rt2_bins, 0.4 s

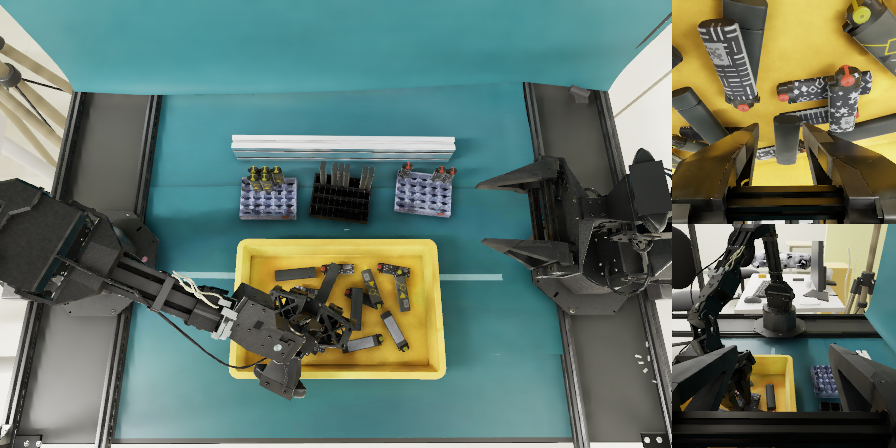R 5 -178 314, 2 100 6, 100 -2 0, 68. L -84 44 33, 33 -18 -93, 41 91 -3, 33. Camera -158 24 806, 29 -1 -96, 0 -100 1

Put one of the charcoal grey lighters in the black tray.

0 128 128 128 128 128 128 3 128 128 127 128 128 128 139
